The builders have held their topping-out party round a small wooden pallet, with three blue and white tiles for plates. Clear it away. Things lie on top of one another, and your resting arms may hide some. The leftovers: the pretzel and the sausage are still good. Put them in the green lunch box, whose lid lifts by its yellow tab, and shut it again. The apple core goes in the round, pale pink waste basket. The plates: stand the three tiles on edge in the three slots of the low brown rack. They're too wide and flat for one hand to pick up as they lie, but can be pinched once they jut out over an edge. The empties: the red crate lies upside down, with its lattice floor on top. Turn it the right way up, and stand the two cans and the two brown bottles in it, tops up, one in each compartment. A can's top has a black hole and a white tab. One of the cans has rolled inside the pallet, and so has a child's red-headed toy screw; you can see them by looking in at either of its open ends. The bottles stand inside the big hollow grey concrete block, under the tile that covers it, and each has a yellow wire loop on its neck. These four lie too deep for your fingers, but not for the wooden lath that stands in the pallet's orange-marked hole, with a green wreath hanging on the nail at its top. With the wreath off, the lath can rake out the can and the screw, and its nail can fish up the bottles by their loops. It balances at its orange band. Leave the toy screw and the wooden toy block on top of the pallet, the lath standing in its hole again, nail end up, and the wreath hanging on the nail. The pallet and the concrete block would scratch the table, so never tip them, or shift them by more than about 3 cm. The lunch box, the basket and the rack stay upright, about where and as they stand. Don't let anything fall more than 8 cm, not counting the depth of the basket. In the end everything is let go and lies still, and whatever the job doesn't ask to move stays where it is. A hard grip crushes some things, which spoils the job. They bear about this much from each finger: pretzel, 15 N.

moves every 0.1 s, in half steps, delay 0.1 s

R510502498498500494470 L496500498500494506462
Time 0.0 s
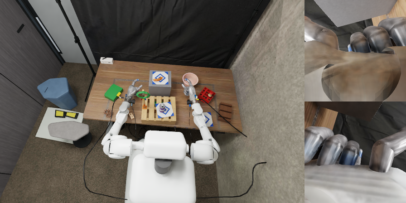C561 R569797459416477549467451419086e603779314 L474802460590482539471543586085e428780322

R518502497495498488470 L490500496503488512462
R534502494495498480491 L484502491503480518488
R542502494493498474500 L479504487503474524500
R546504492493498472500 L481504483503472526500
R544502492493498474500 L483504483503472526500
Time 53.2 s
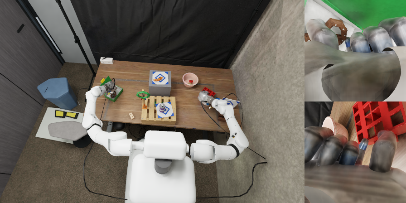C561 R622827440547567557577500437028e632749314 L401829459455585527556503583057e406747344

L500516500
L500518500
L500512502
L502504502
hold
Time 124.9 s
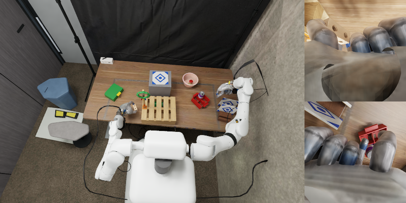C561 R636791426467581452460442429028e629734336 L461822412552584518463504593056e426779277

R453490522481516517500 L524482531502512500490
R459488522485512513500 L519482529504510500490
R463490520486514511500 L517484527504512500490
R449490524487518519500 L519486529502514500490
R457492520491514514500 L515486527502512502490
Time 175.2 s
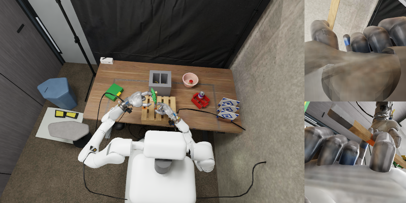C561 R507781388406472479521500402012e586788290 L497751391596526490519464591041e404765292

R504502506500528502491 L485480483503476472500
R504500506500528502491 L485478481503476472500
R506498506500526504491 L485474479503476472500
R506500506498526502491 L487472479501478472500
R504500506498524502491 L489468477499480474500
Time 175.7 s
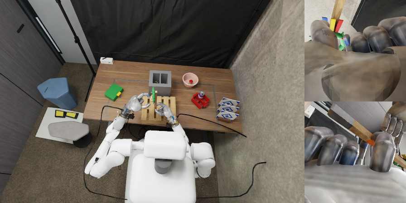C561 R507781390404472502498500400012e578788280 L494745387599502511490460591041e415772277

R504500504500522502491 L493472476497482476500
R504500504500518502491 L495476480497486480500
R506498502500512502491 L495482484497490484500
R504498500500506502491 L495486488497492488500
R502498500500504500491 L498488490498492492500
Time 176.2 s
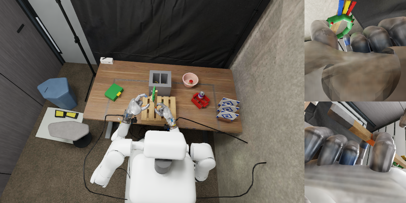C561 R508782391405471515485500401012e571788275 L492739382596487523474463589041e424773266

L500490490498494492500
R502498500500504502491 L498490490498494492500
L498490492498494492500
R500502498500504500491 L498490494498494492500
R500502500 L500496496
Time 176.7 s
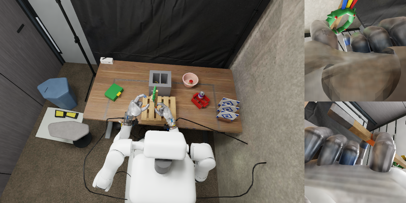C561 R507782391406471517482500402012e570788274 L491736381594481528467466588041e428773261

hold
hold
hold
hold
hold
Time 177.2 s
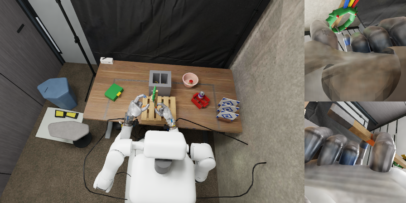C561 R508781392406471518482500402012e569788273 L491736380594480529466467588041e429773260

hold
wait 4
L508498500
L516498499498500500500
L526494501496500498500
L530492503
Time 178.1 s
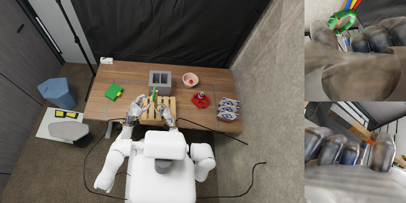C561 R508781392406471518481500402012e569788273 L494736380594481529466468588041e430773260

L524492501
L518492503
L516492505498500500500
L516492505
L516494503
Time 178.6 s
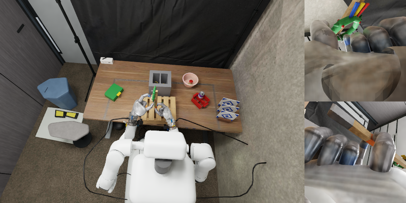C561 R508781392406471518481500402012e569788273 L500734381594481530466470589041e433775260

L516496505
L514494505
L512494503
L506496502
hold
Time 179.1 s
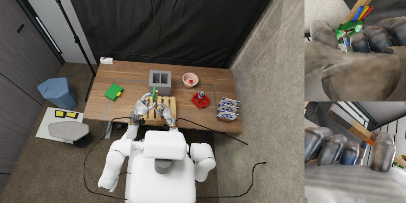C561 R508781392406471518481500402012e569788273 L502734382594481530466470589042e434776261

hold
hold
L500500500500500500460
L500500500500500500460
L500500500500500500488
L502500500502500500492
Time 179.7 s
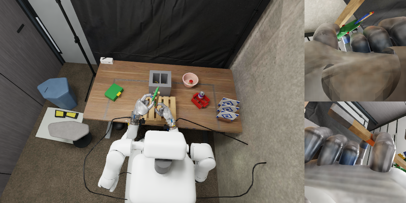C561 R508781392406471518481500402012e569788273 L502734382594481530466470589010e435776261

L502500500502500500492
L500500500500500500492
hold
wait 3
L500492498
L498484496
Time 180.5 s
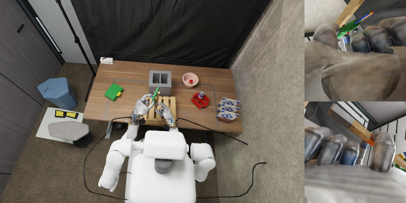C561 R508781392406471518481500402012e569788273 L503733382594481530466469589010e434776261

L484476499
L472472501
L458482506
L454492506
L458500508
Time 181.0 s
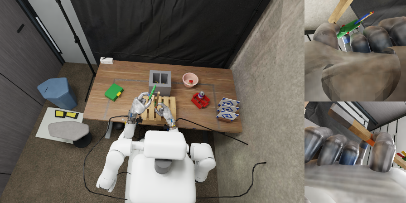C561 R508781392406471518481500402012e569788273 L494728383593480530465470589010e431774261

L476502505
L480502505
L478500503
L478500505
L482502503
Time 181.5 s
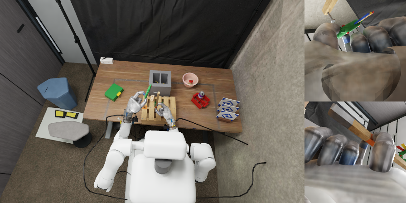C561 R508781392406471518481500402012e569788273 L489728384593481530465470589010e428773261

L484502503
L484502503
L484500503
L486500503
L492502502
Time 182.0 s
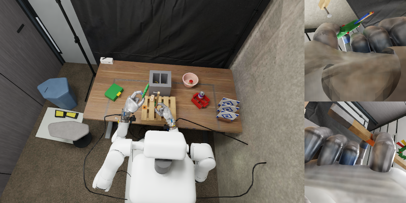C561 R508781392406471518481500402012e569788273 L486728385594481530465470589010e427773261

hold
hold
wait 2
R518504503500500492491 L492518508502500506492
R536508506499502484491 L487538519503502512492
R559508513499504478491 L481556529503502518492
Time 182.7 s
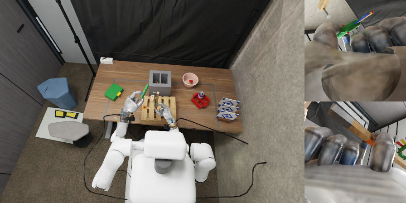C561 R510783392405476518481501402012e572787272 L485732386594484529467467589010e425773263

R565506513499504476491 L477562531505504522492
R569506513499506474491 L478564533505504522492
R569506513499506474491 L476562535505502522492
R567506513499504474491 L478562535505502522492
R567506513499504474491 L478562533505502522492
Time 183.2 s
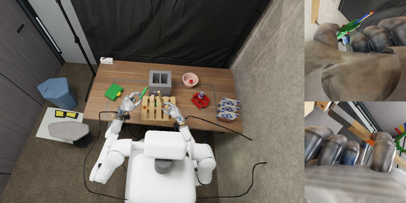C561 R527786396402501521479503402012e584784268 L479749394597503525478458588010e419774274

R567506513499504474491 L476562533505504522492
R567506513499504474491 L476562535505504522492
R567506513499504474491 L476562537505502522492
R565506513499502472491e554480497 L478560535505502522492
R565506511499502472491e554478499 L478562533505504522492
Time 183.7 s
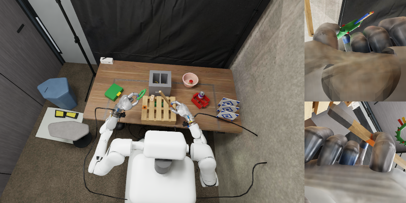C561 R541789398405522523478505403011e593781267 L474764401596519523489452587010e416775285

R565504511499502474491 L478560535505504520492
R563506511497502474491 L478560537505502520492
R565506511497502474491 L478560535505502520492
R563504511497500474491 L478558535505504520492
R563506511497500474491 L476556537505504520492
